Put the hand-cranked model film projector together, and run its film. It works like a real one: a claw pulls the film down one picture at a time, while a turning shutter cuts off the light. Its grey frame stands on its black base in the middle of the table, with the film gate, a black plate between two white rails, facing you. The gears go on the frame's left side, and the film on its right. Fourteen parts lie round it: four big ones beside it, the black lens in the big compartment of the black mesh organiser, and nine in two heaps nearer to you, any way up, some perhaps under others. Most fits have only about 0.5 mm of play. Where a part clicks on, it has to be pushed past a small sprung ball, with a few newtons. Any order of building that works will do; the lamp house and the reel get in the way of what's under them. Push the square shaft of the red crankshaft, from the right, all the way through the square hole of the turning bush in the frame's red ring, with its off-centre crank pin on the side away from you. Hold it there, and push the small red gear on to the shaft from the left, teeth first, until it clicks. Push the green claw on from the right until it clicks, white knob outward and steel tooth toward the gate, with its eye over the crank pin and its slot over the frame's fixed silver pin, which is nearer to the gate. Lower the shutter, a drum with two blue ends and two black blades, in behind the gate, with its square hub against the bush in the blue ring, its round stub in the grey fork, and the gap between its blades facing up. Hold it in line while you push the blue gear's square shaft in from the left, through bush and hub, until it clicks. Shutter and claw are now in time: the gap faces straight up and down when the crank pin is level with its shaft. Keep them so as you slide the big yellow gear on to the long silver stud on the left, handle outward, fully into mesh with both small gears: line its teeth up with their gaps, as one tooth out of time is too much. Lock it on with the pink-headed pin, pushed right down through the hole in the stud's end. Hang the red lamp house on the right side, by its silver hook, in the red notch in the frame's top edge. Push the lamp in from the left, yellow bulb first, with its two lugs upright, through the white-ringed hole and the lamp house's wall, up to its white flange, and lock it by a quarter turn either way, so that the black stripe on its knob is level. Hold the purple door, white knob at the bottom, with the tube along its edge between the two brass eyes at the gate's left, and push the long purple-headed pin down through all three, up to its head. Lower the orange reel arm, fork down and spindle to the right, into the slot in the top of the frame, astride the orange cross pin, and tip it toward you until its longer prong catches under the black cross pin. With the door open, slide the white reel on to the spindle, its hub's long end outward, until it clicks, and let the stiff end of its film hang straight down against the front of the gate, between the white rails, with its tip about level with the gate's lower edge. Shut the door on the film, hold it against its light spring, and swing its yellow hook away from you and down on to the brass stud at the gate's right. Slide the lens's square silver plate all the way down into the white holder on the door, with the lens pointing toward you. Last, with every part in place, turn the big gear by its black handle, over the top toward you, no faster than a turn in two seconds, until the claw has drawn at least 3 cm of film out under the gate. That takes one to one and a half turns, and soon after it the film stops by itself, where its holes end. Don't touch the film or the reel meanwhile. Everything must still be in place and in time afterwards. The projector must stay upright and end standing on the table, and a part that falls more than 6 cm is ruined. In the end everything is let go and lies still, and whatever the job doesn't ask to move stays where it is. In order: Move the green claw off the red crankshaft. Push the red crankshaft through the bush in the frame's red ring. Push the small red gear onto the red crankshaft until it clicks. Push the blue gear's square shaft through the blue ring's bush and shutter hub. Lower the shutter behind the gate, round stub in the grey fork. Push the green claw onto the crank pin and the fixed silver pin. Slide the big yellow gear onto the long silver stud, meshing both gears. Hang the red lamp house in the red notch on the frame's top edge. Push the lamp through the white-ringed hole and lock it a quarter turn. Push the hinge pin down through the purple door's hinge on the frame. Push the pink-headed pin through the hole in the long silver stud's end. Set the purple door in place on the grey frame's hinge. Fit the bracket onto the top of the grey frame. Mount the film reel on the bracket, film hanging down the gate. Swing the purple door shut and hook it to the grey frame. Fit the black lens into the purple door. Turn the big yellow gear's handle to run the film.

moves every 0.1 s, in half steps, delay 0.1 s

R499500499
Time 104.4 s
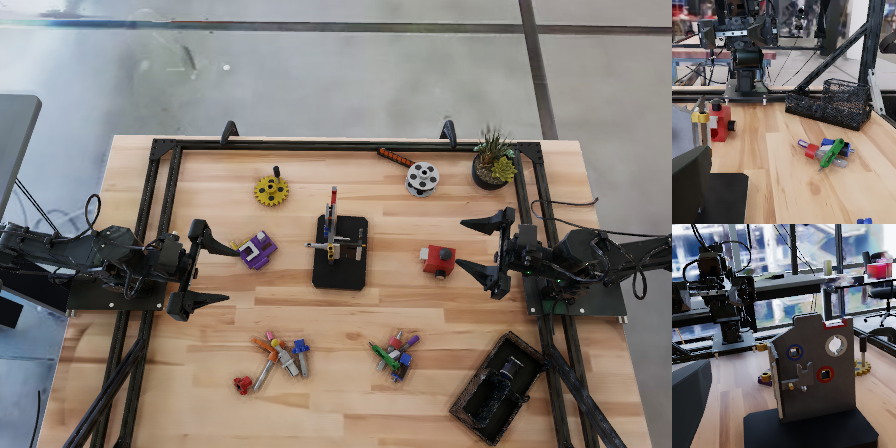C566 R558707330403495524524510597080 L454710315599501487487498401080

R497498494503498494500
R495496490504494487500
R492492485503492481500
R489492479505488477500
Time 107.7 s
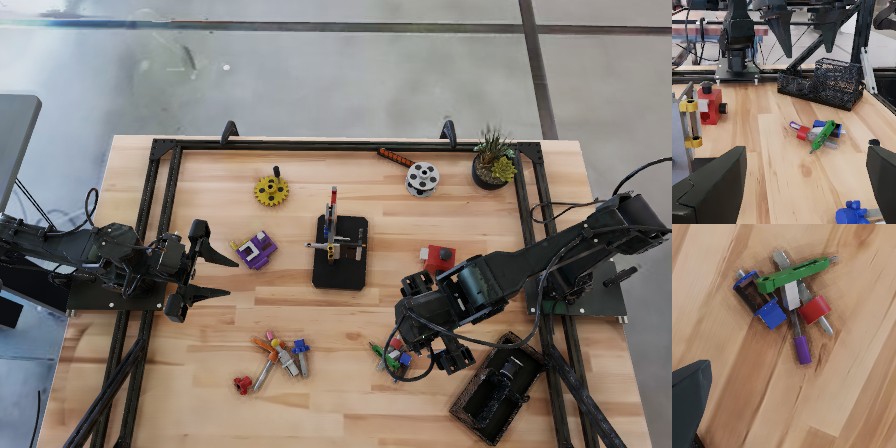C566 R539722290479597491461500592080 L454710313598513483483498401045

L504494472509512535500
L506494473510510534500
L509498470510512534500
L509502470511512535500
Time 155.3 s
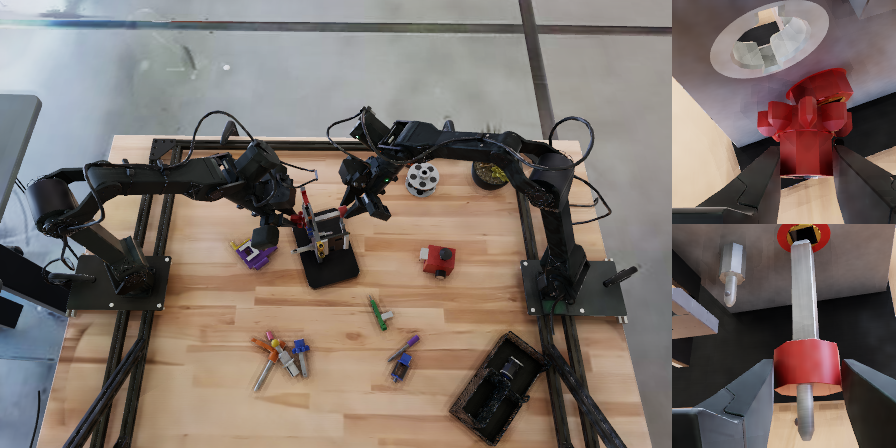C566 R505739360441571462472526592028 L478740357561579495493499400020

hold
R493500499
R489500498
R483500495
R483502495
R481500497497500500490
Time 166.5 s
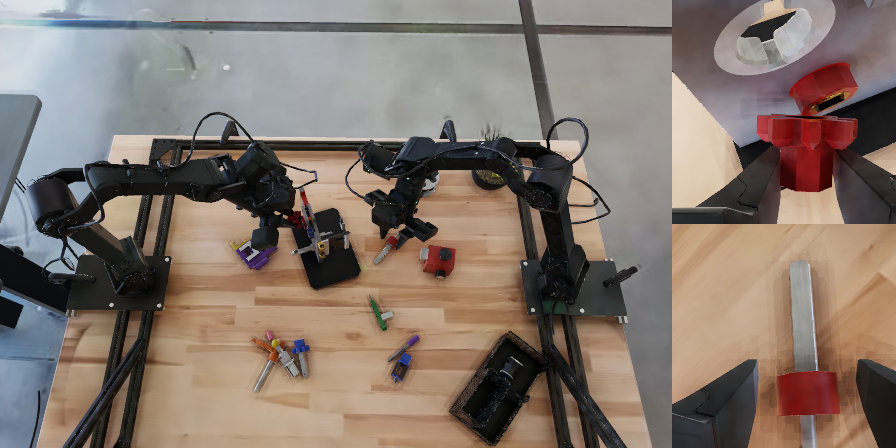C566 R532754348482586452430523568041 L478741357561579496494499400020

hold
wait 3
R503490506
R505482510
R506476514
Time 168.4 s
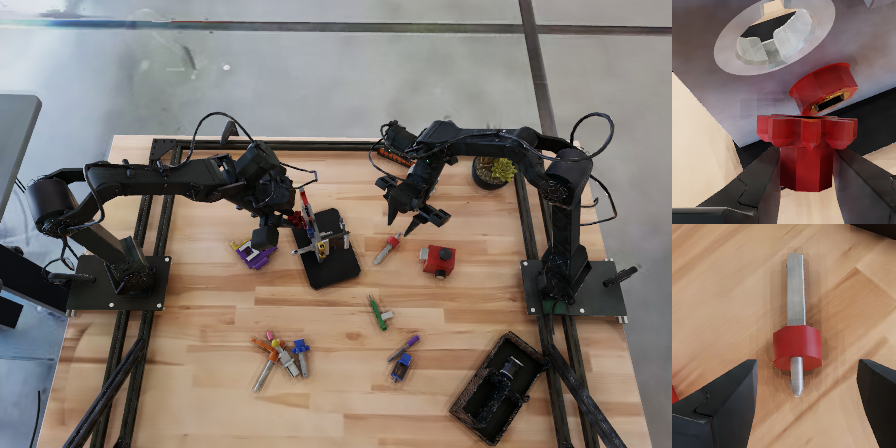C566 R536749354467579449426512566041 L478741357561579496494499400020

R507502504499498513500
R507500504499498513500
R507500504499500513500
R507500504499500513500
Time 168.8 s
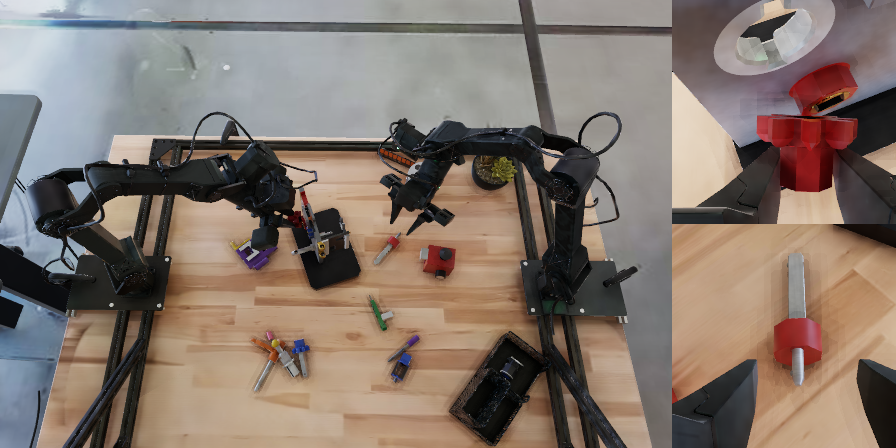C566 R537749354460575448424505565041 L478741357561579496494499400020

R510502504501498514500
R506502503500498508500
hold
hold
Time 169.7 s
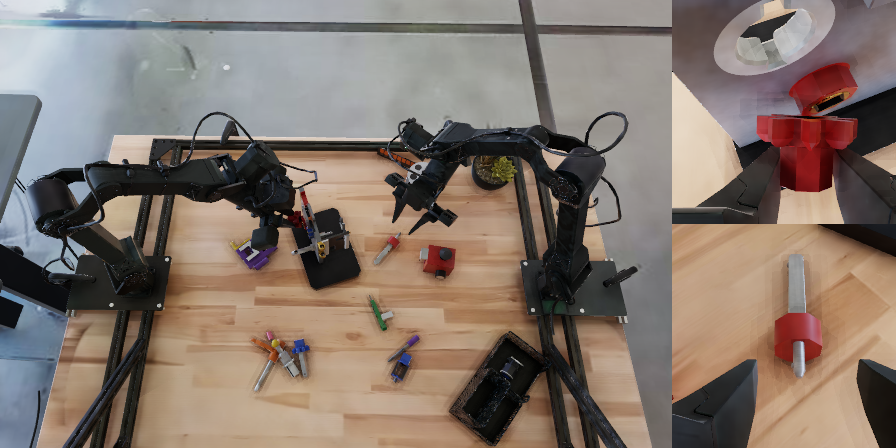C566 R538750354455572448424500565041 L478741357561579496494499400020

R494514492
R495510493
R495510493
R495510493
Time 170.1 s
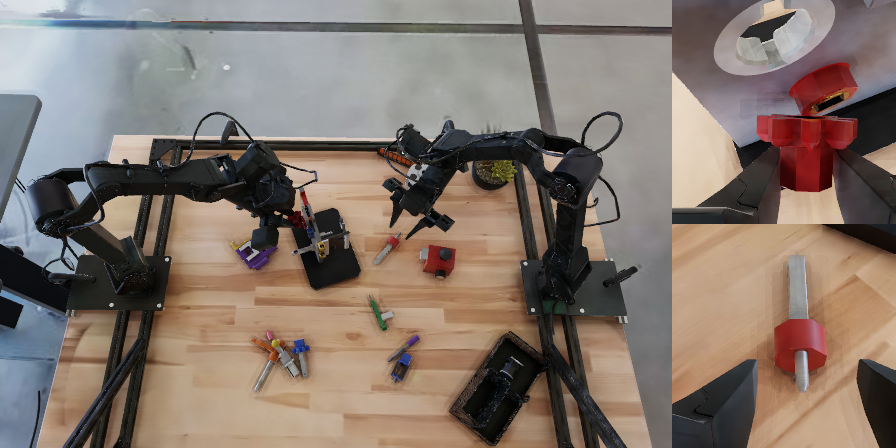C566 R537752353454572448424499565041 L478741357561579496494499400020

R495510493
R495510493
R497508494
R497508494
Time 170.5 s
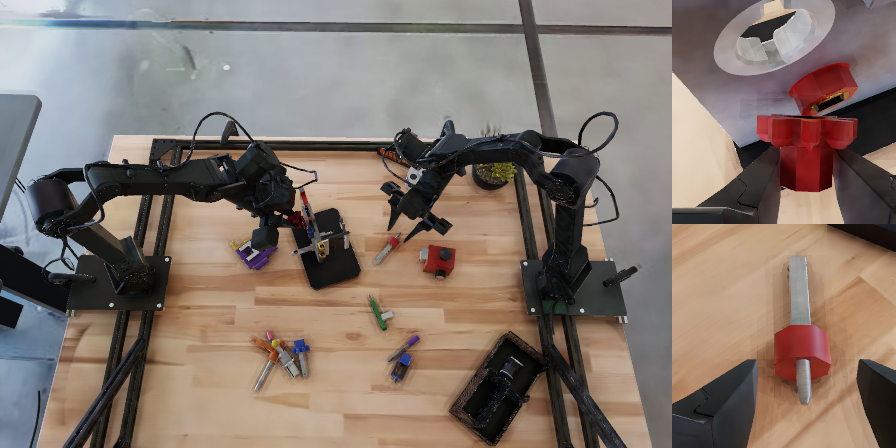C566 R535753352454572448424500565041 L478741357561579496494499400020

R497510494497502500500
R497510494
R498506496
R496504496
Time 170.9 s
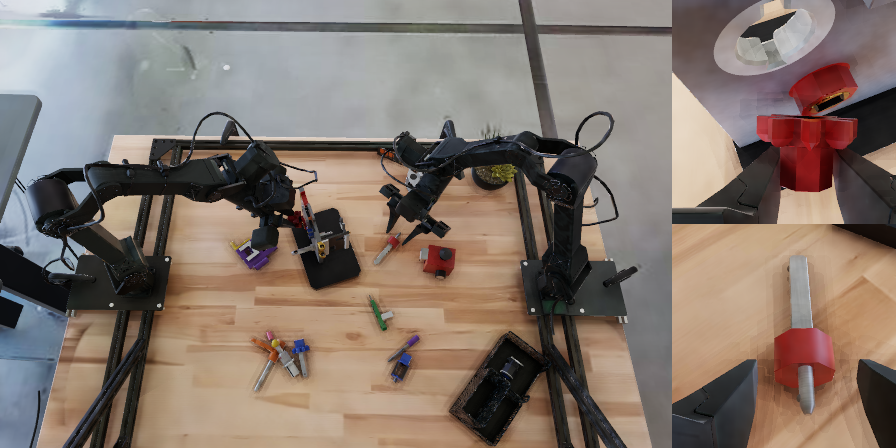C566 R535755351454571447425500566041 L478741357561579496494499400020

R497508494
R495508493
R497508494
R497508494
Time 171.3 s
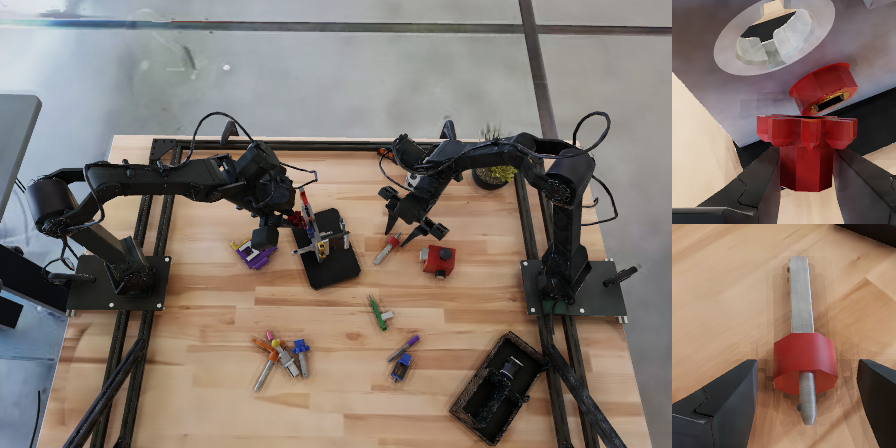C566 R534756350454571447425500566041 L478741357561579496494499400020

R497508494
R498506496
hold
hold
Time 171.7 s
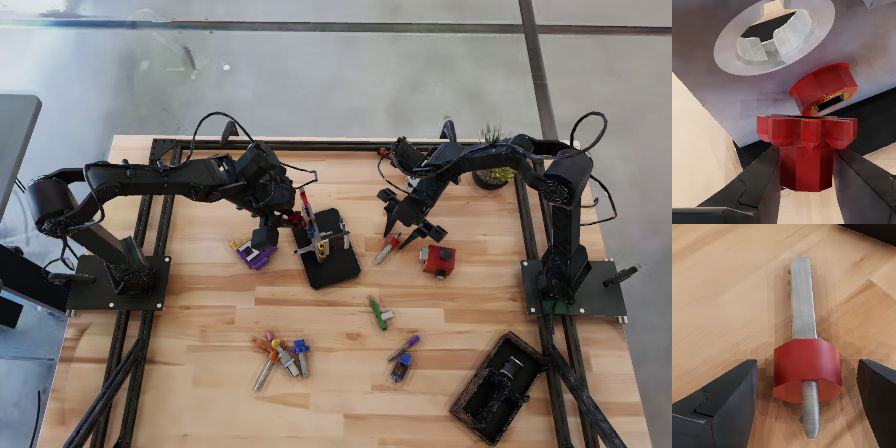C566 R533757349454571447425500566041 L478741357561579496494499400020

hold
hold
R500500500500500500460
R500500500500500500460
R500498500500500500471
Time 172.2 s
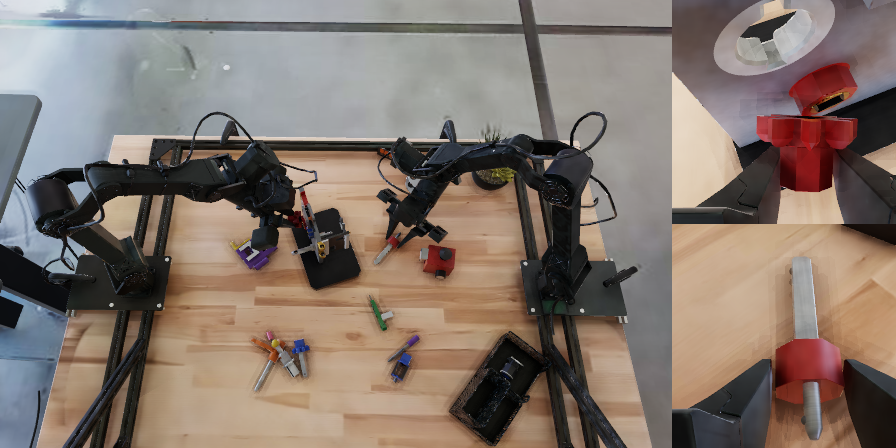C566 R534757349454571447425500566028 L478741357561579496494499400020

R500500500500500500475
R499500501500500500475
R500500500500500500475
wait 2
R500488500
R500476500
R500470500
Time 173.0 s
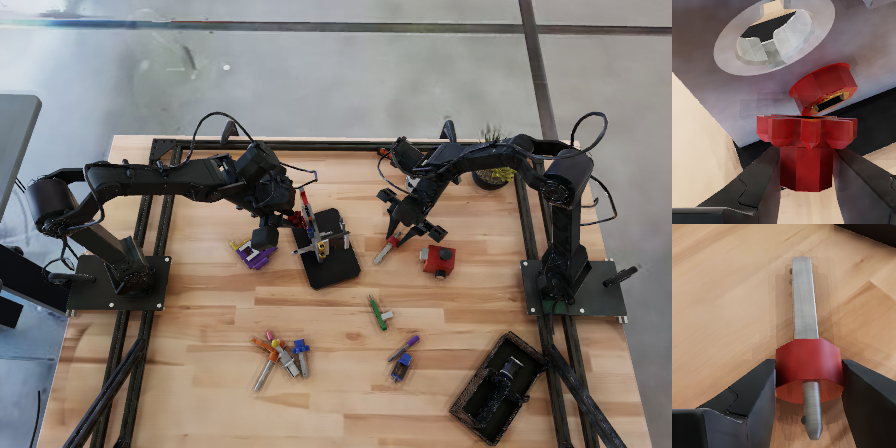C566 R534755349454571447425500566026 L478741357561579496494499400020

R500468500
R499468501
R500468500
R500470500
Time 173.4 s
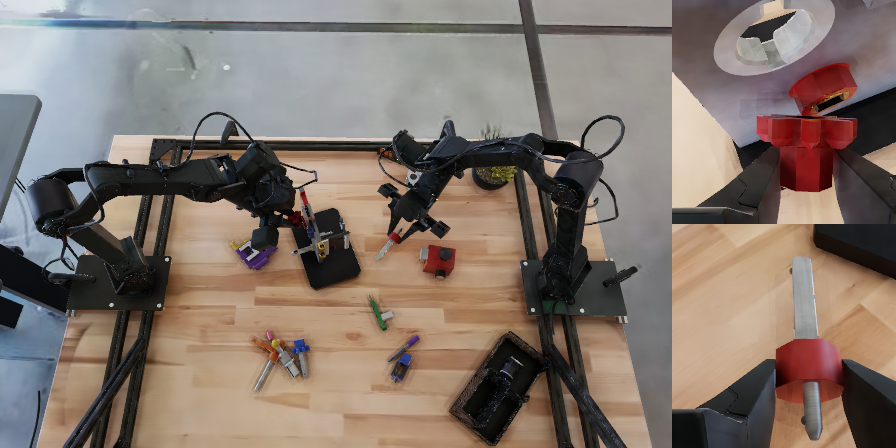C566 R534750349454571447425501566026 L478741357561579496494499400020

R500470500
R500476500
R500488500
hold
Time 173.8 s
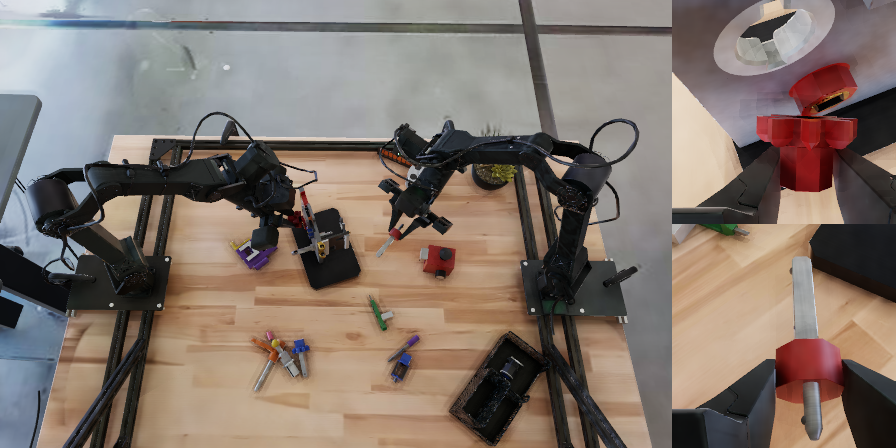C566 R534745349454571447425501566026 L478741357561579496494499400020

hold
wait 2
R500500503500504500490
R500500506503514500490
R500500506501526501490
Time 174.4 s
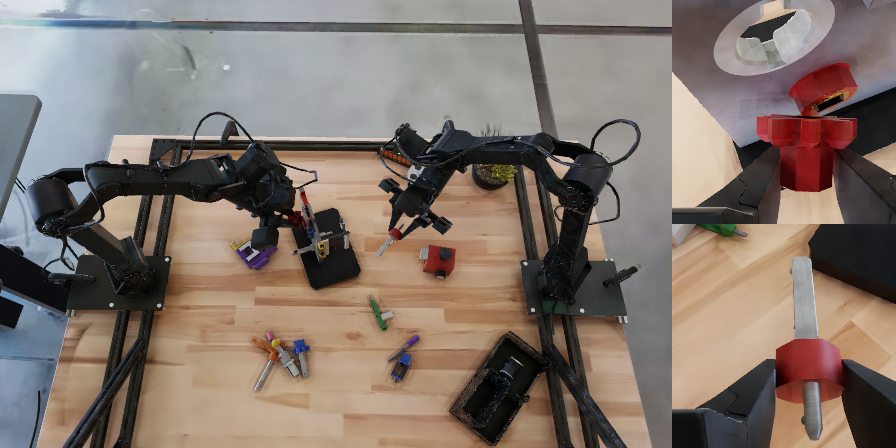C566 R534745349452572449427500568026 L478741357561579496494499400020

R502500510500534503490
R503498508499534504490
R503498506499524504490
R500498503500510503490
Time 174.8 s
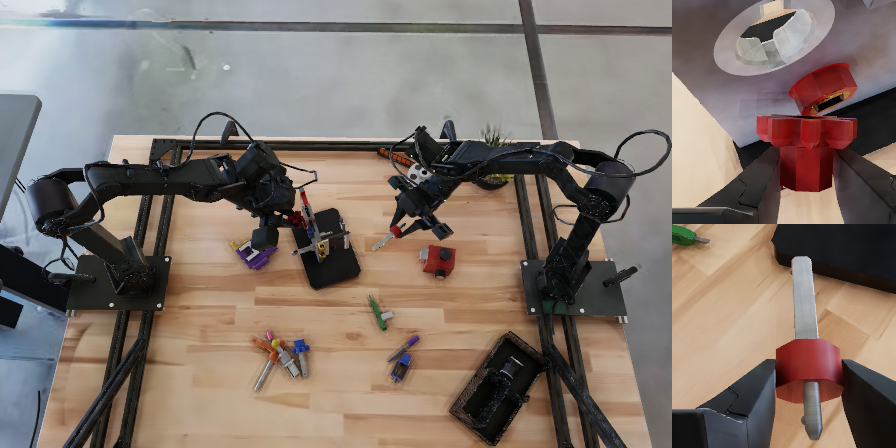C566 R534745351442571460442499581026 L478741357561579496494499400020

hold
hold
hold
hold
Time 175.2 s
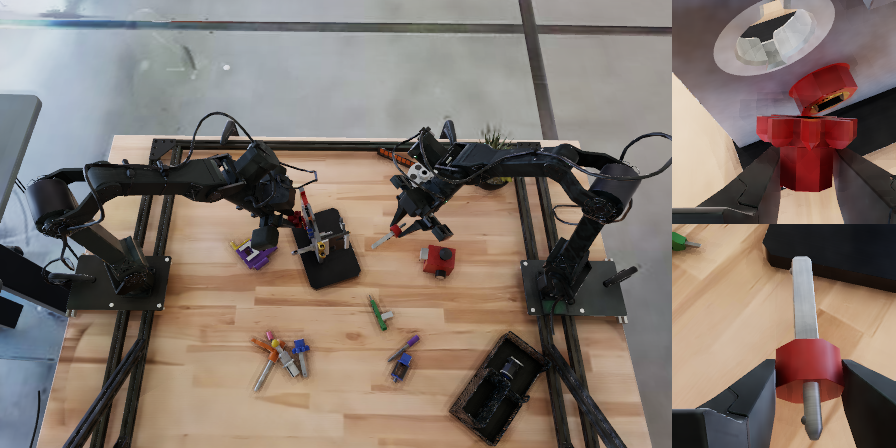C566 R534744351441571461444498583026 L478741357561579496494499400020

R489498506500504500490
R457492520497512503490
R419482537496522507490
R393474545493530510490
R387470543491530513490
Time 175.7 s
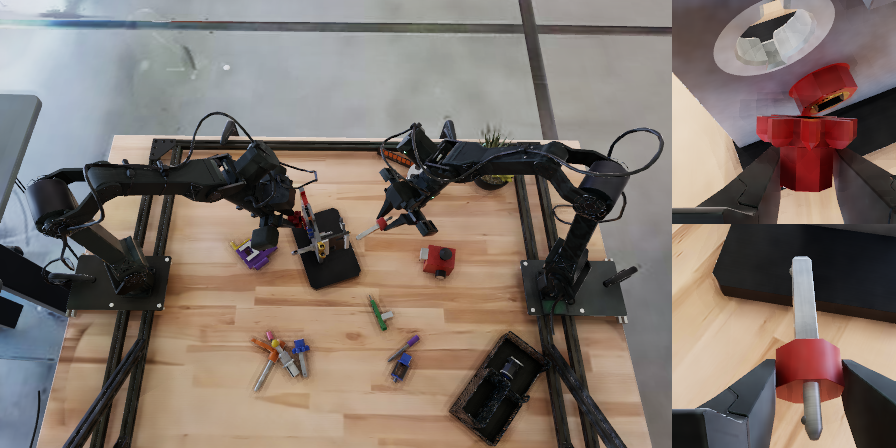C566 R520742357433568469455498590026 L478741357561579496494499400020

R401474531491526513490
R434480518493516510490
R473494508496506504490
R494500503
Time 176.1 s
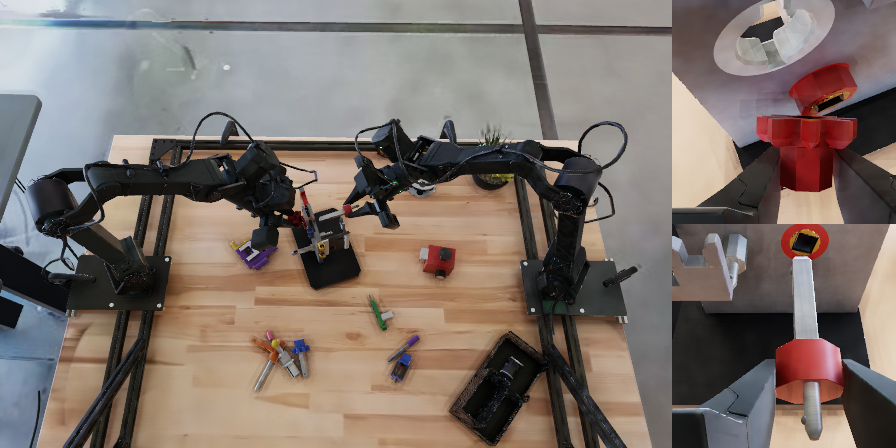C566 R506739361426562475467500595026 L478741357561579496494499400020

hold
hold
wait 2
R488502495501500501490
R480504492502500504490
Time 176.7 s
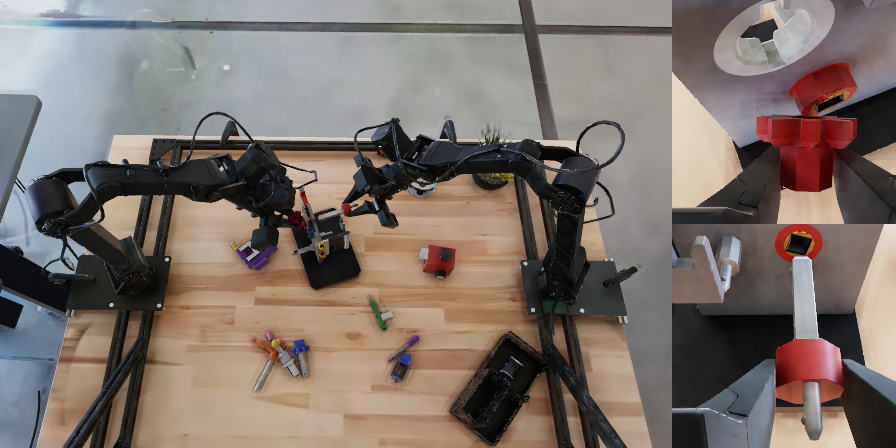C566 R506739361425562474467500595026 L478741357561579496494499400020

R478502491
R481500494
R483498495
R481500497
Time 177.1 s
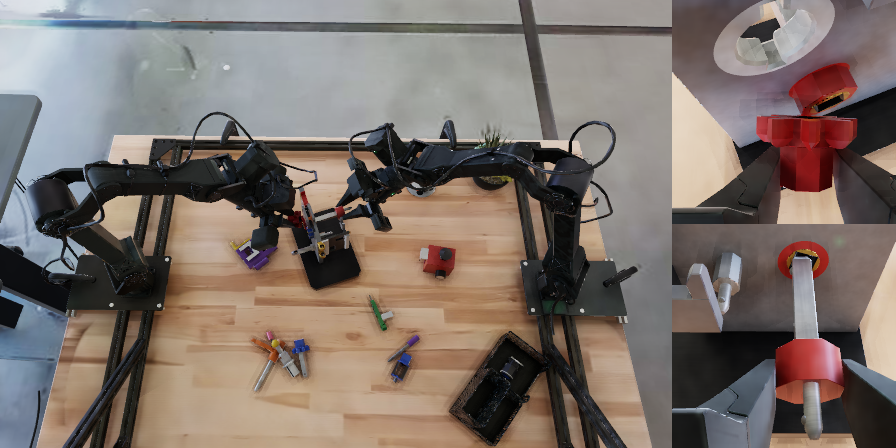C566 R502739360424560475467498594026 L478741357561579496494499400020

R483500492494500497490
R484498494488500495490
R488500495479500494490
R493500496473498491490
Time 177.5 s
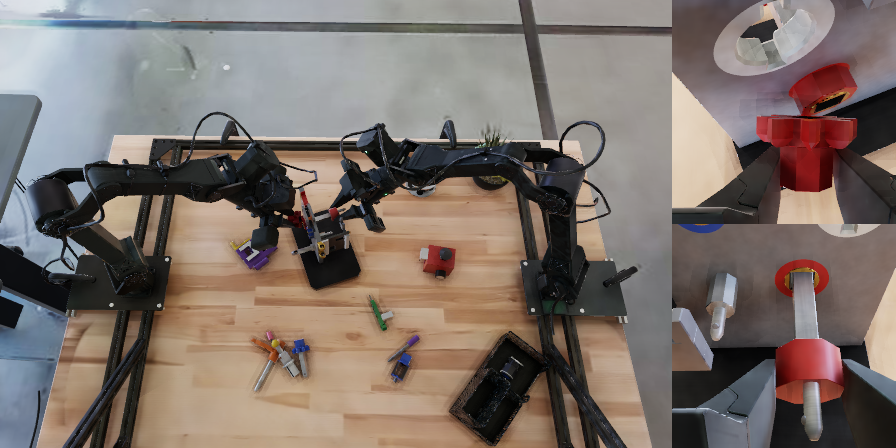C566 R498739359426561471468506594026 L478741357561579496494499400020

R494500497468498490490
R494498497467498489490
R493498496468498490490
R496498496468500490490
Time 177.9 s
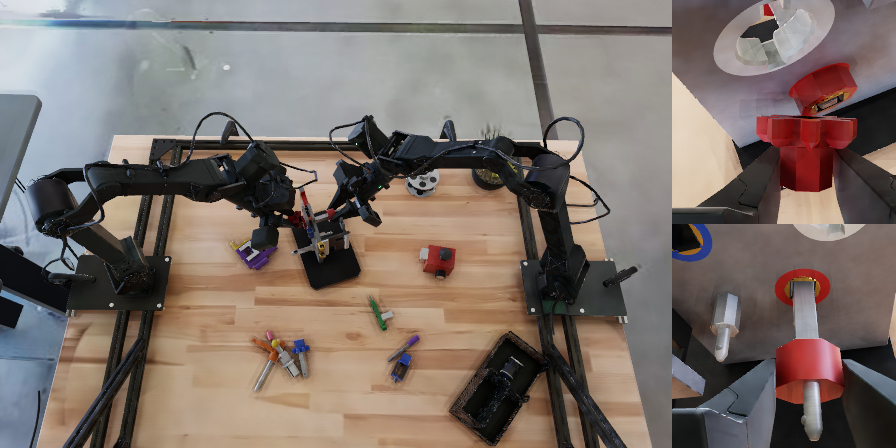C566 R497739358431558457468529590026 L478741357561579496494499400020

R496498496468500490490
R494496497468498490490
R494500497468498490490
R494498495468498490490
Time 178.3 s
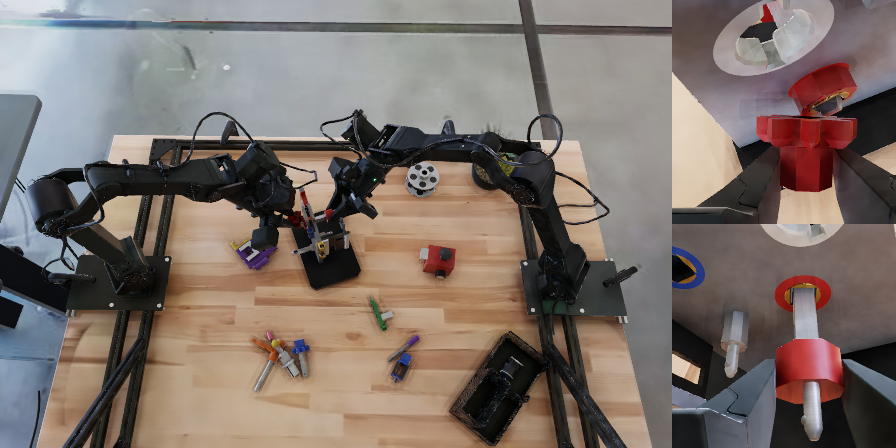C566 R496739358435552445471550582026 L478741357561579496494499400020

R491498495470498489490
R491496495470498489490
R488496495479500494490
R486496495490500499490
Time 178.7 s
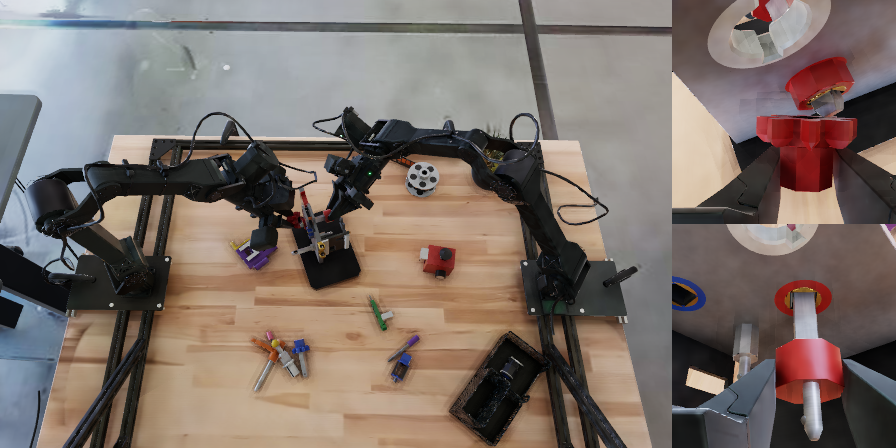C566 R496739357438545435476568569026 L477741356560580495494498400020

R486498492496498499490
R488498495 L504498501
R487498493 L504496501
R487498493 L506496503
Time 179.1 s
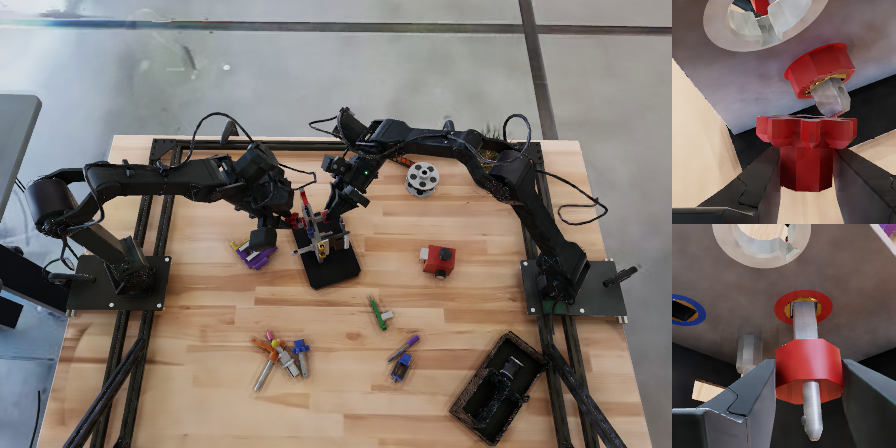C566 R495739357439544434477571567026 L476742356559581495494498400020

R486498492 L506496503
R483498492 L506496503
R481498491 L506494503
R480498490 L507494501
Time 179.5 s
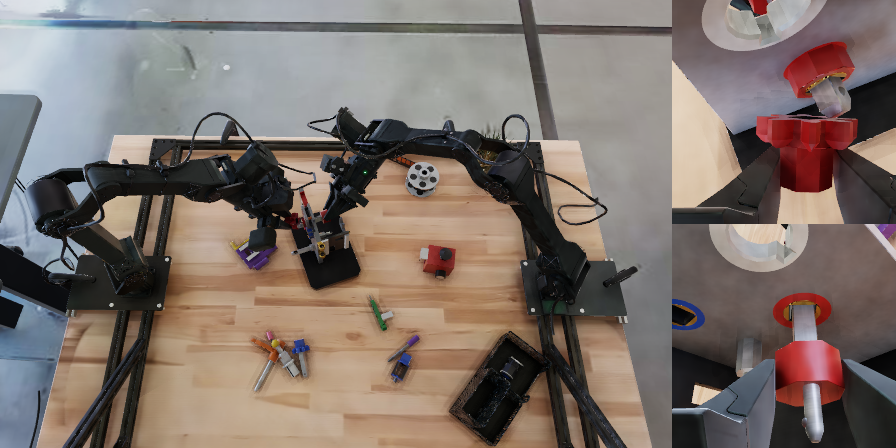C566 R493739357439543434478571567026 L476742356559581495494498400020

R500500500500500500490 L507494501
R500500500500500500490 L504494501
R507500501 L509492502
R506502500 L507494501
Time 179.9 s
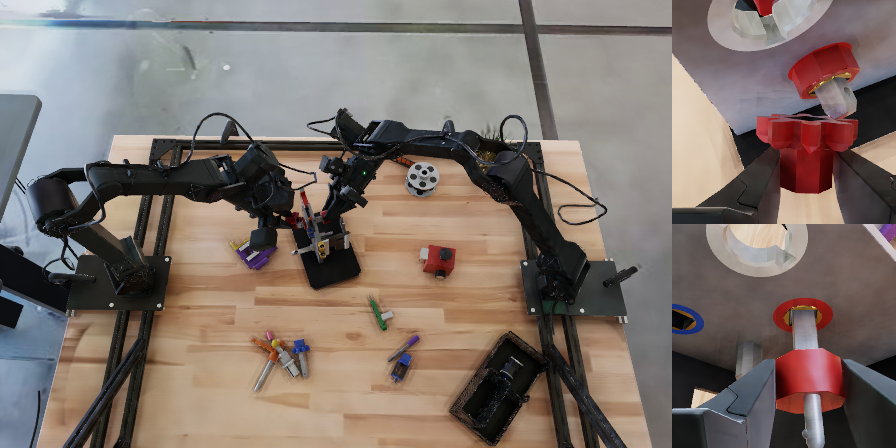C566 R494739356439542433477571566026 L477742357559580495494499400020

R503502500 L506494500
L503496500
L503496500
R503504500514500505490 L503496500
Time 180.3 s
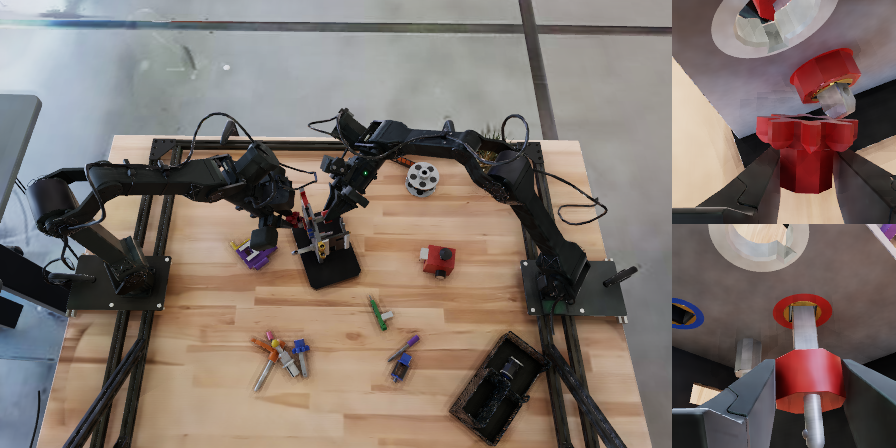C566 R494739357439543433477571567026 L477742357560580496494499400020

R506504503530500509490 L503496500
R509502502536502511490 L503496500
R507502504537502513490
R510504504536502511490
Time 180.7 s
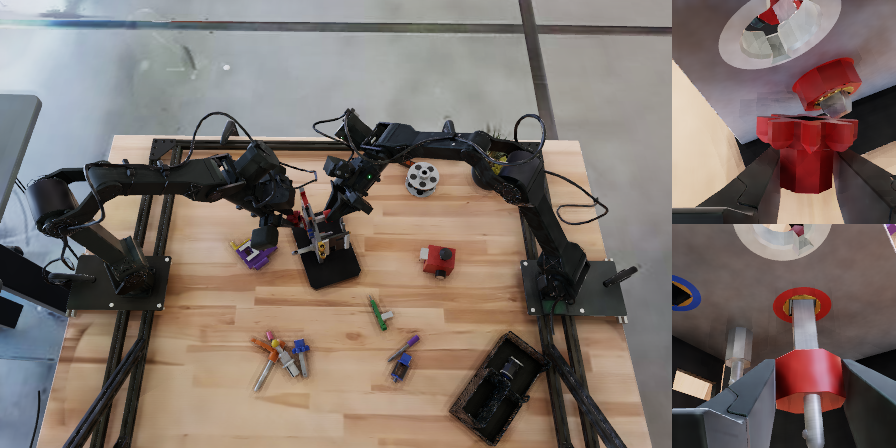C566 R495739357435551444472553580026 L478741357561579496494500400020

R509502502536500511490
R510502504536500511490
R510502504537502513490
R510502504537502513490
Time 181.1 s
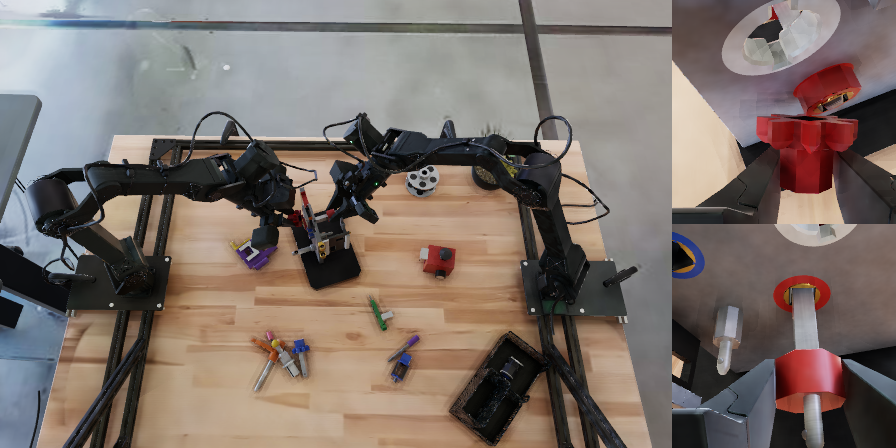C566 R497739358431558456469531590026 L478741357561579496494500400020

R510500504534502513490
R510500504533500511490
R510500504533500511490
R510500504521500506490
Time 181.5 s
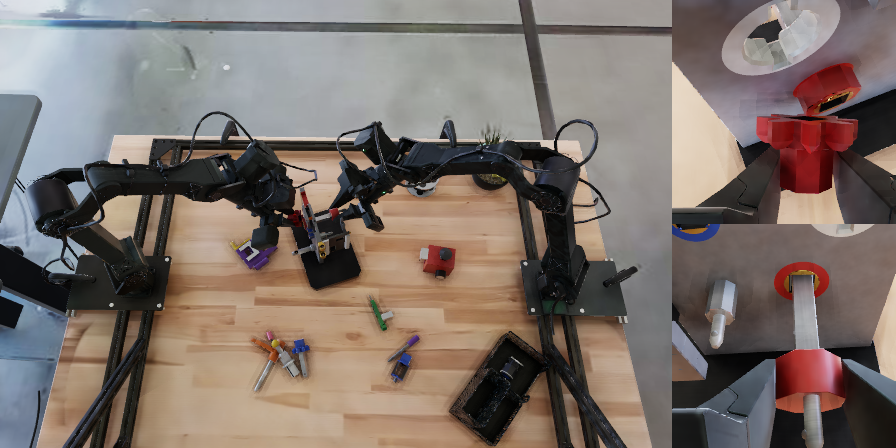C566 R499740359426560471467506594026 L478741357561579496494500400020

R511500502509500502490
R510498504
R511502502
R510500504
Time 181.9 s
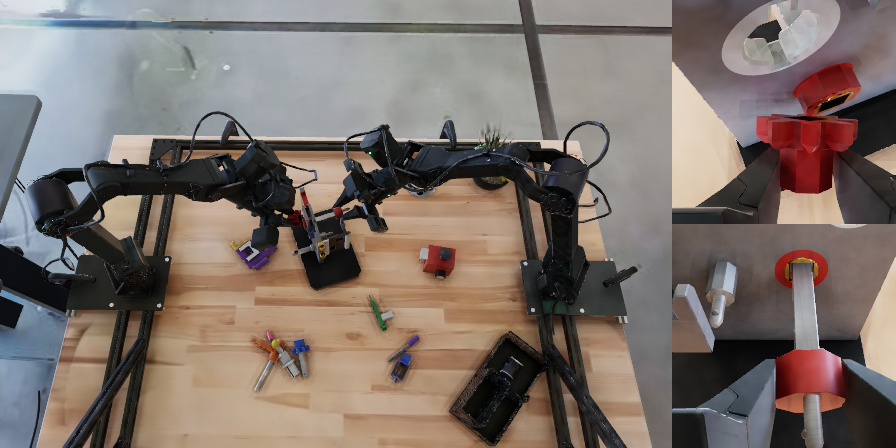C566 R500740359425561475467499594026 L478741357561579496494500400020

R509500502
R507500504
R509500502
R509498502
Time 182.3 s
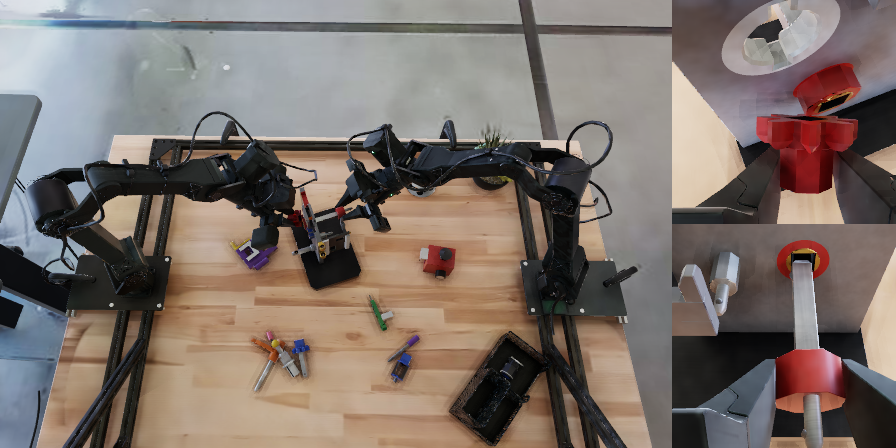C566 R502740360425561475467499594026 L478741357561579496494500400020

R510498504
R510500504
R510502504
R507500501
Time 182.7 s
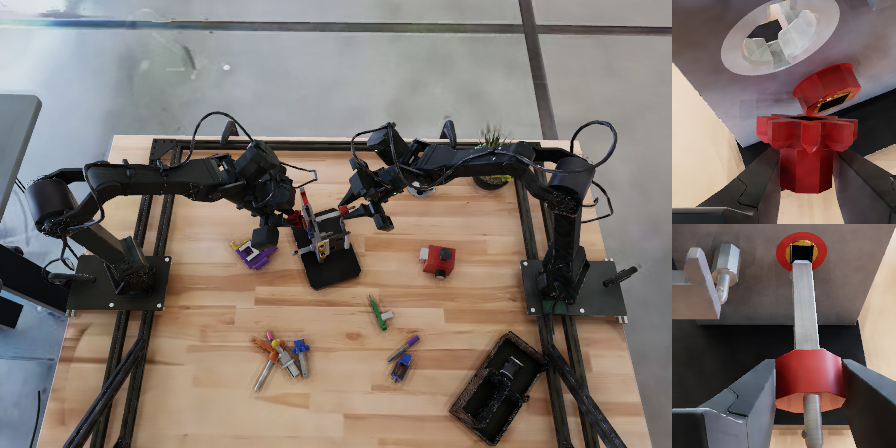C566 R504740360425561475467499594026 L478741357561579496494500400020

hold
hold
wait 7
R494500497503502497490
R488498495504502493490
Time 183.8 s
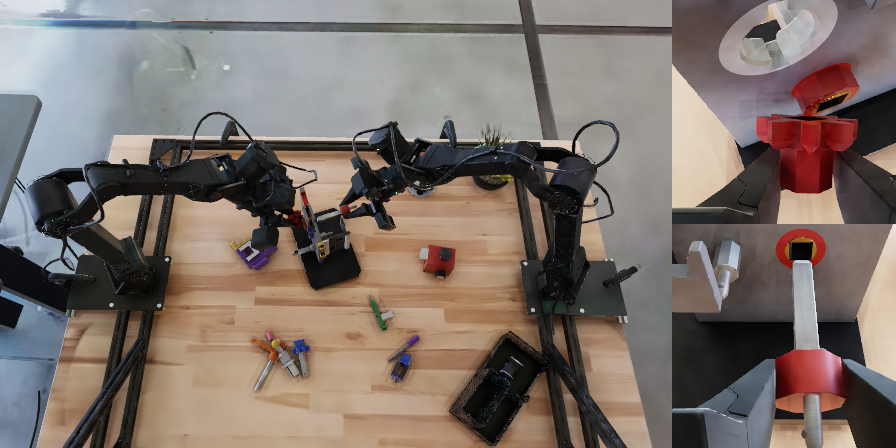C566 R504740361425561475467498594026 L478741357561579496494500400020

R484496494
R484496494
R483500495
R480500495
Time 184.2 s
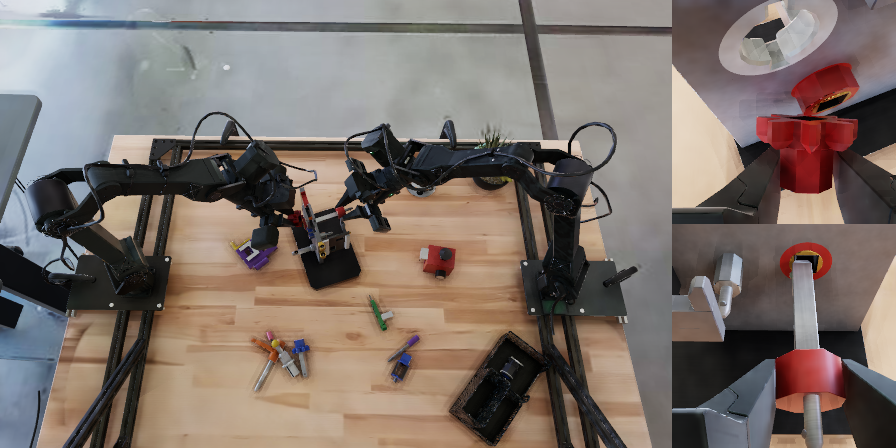C566 R501739359426563476467498594026 L478741357561579496494500400020

R481500494493500499490
R483500495489500498490
R488498495479498494490
R491500495471498490490
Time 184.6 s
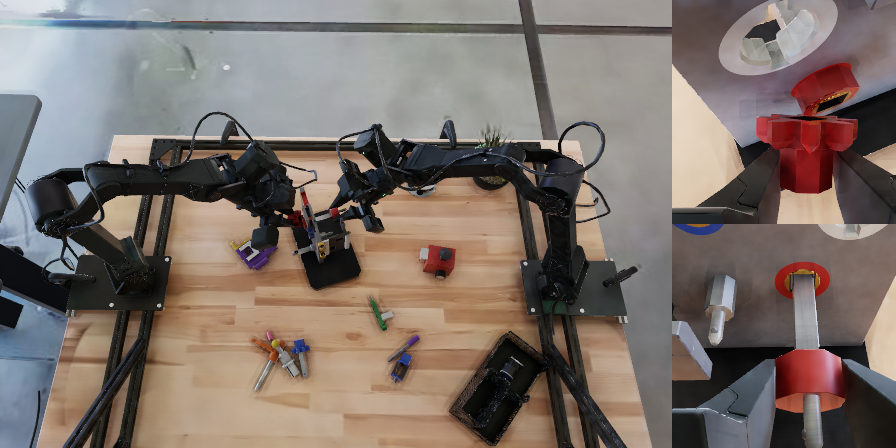C566 R498739359427563473468503595026 L478741357561579496494500400020

R493498496468498490490
R494498495468498490490
R494500495468498490490
R494498497468500490490
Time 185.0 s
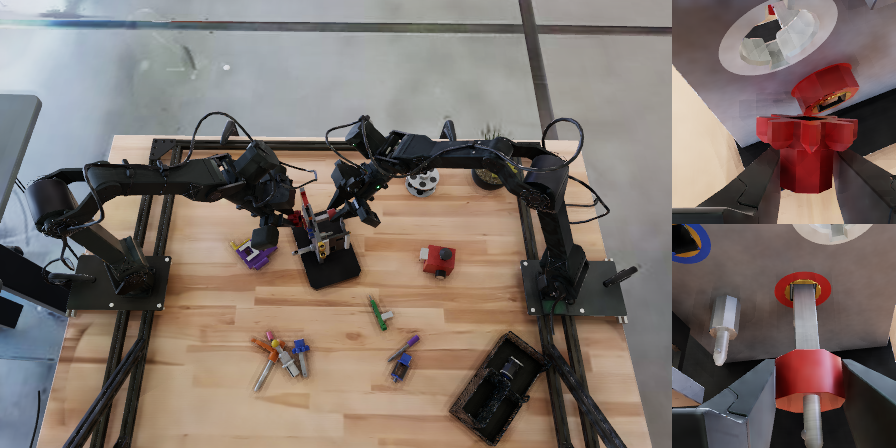C566 R497739358432560458468528591026 L478741357561579496494500400020

R494498497468500490490
R493498496468498490490
R493500496470498489490
R494498497468498490490
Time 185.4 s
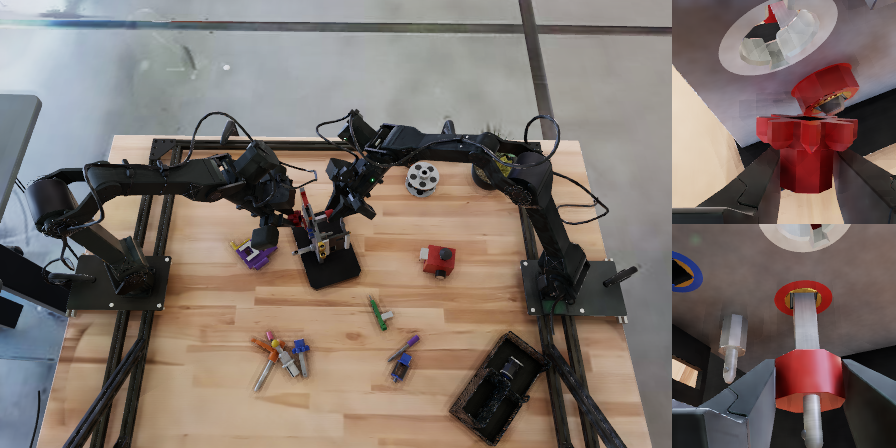C566 R496739357437555445471549582026 L478741357561579496494499400020

R493496496468498490490
R493498496468498490490
R488498495480500492490
R487498493490500496490
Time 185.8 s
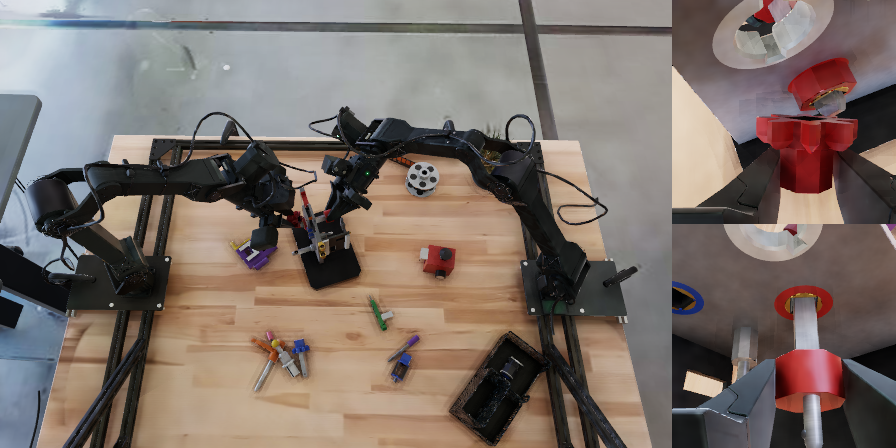C566 R495739357440548435475566571026 L477741356561579495494499400020

R486500492496500499490
R488500495 L504496501
R488498495499498501490 L504496501
R487498493 L504496501
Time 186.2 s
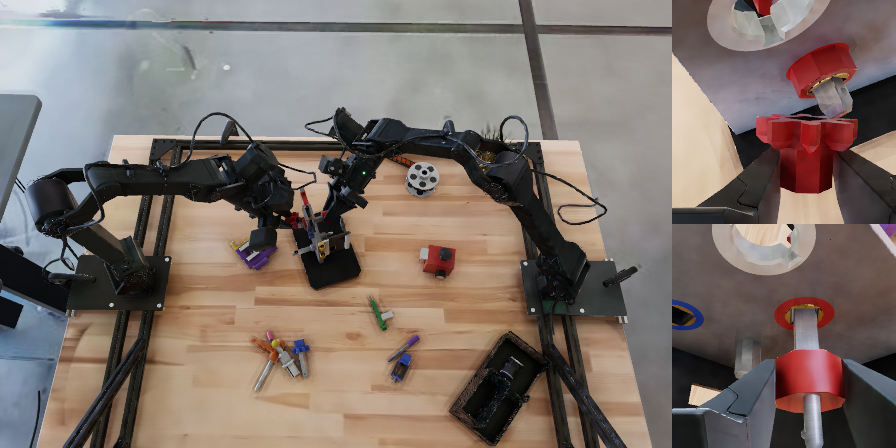C566 R494739356441546434477569568026 L476742356559580495494498400020

R487498493 L506494503
R486498495 L509492502
R484498494 L509492502
R486498492 L509490502
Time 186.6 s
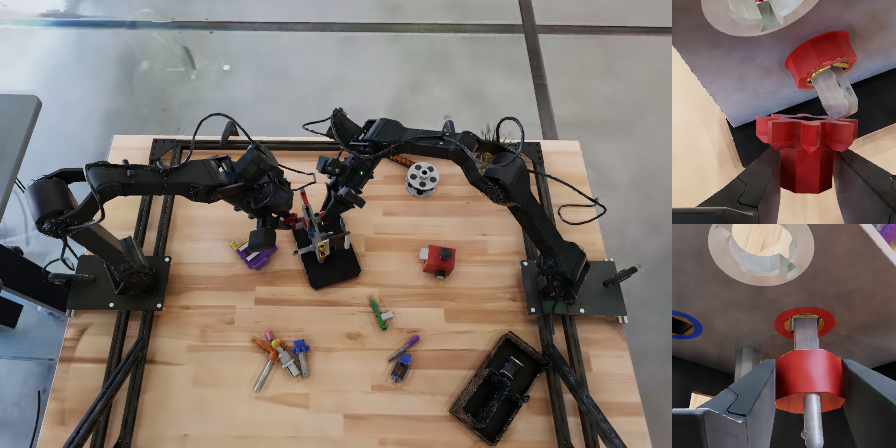C566 R493739356441545433477570568026 L476743356558581495494498400020

R483498492 L509490502
R483498492 L509490502
R480498490 L511490502
R480498490 L511486502
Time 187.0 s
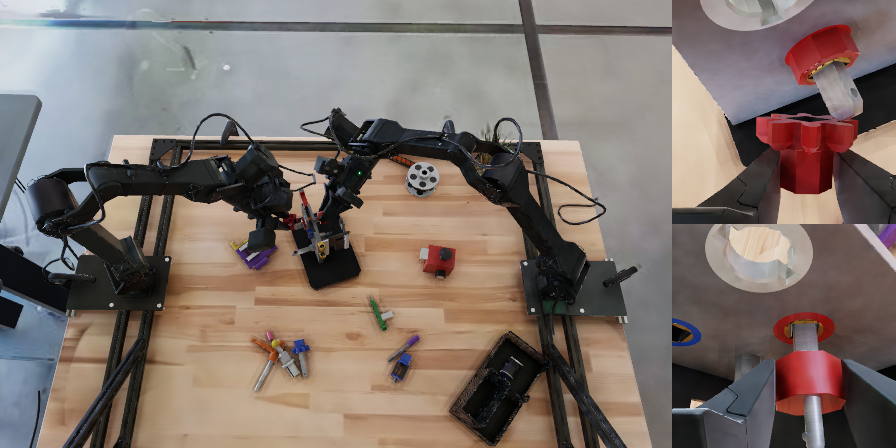C566 R491739356441545433478570567026 L475743356557582495494497400020

R484498491 L511486502
R486498492 L513486504
R490500493 L513486504
R500500500500500500490 L511486502
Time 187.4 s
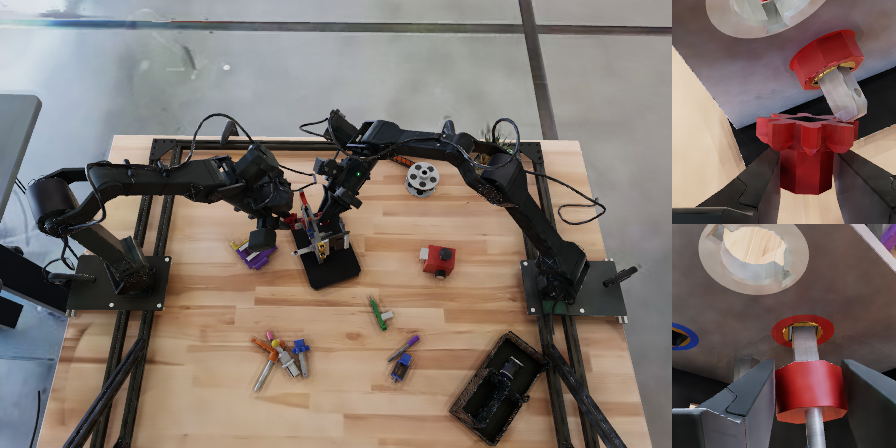C566 R491739355441544432478572566027 L476743356558581495494498400020

R500500500500500500490 L509488502
R506498503 L511486502
R506500503 L510488504
L510488504
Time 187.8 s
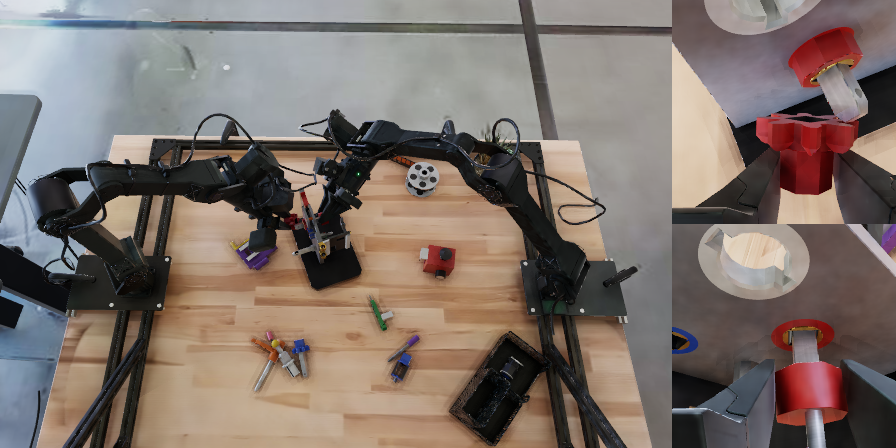C566 R491739355441544432477571567026 L476743356558581495494498400020

L509488502
L507488501
R509500502503500500490 L507488501
R517498505504500501490 L509490502
R514498502 L507490504
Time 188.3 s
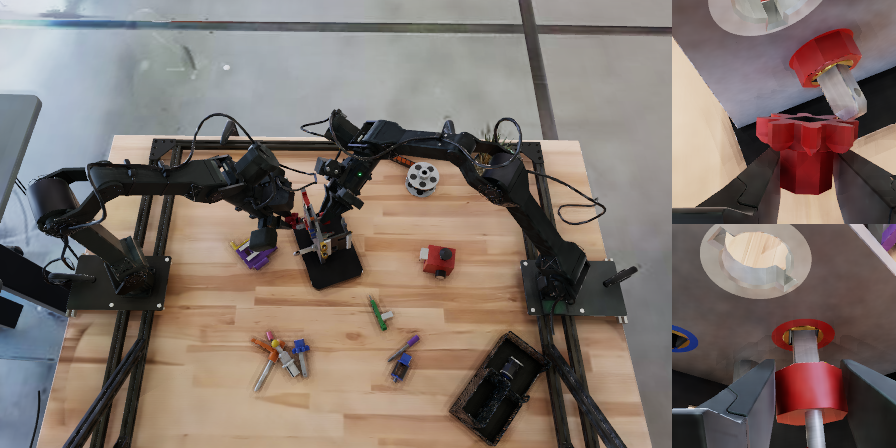C566 R493739356441545433476570568026 L477742357560580496494499400020

R510498504514500505490 L504492501
R510500504524500509490 L501496499
R510500504533500511490
R509500505536502511490
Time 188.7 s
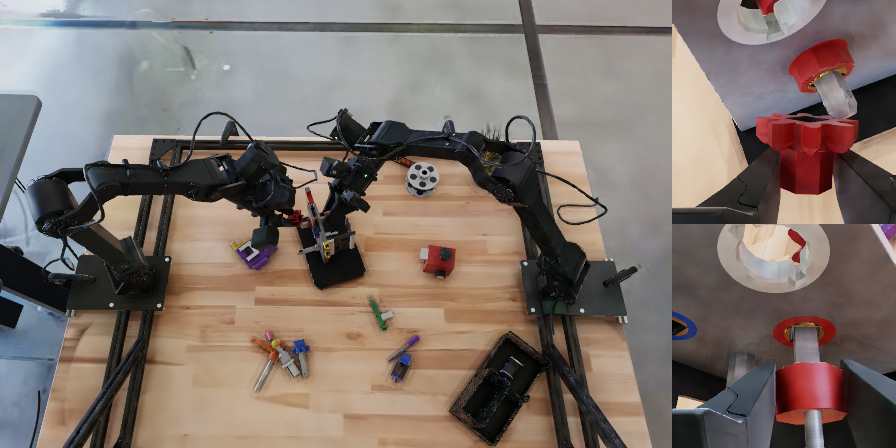C566 R495739356439551439473558577026 L478740357562579496494500400020

R507502504536502511490
R506502505536502511490 L499504499
R506500505537502513490
R507500507537502513490 L499504501
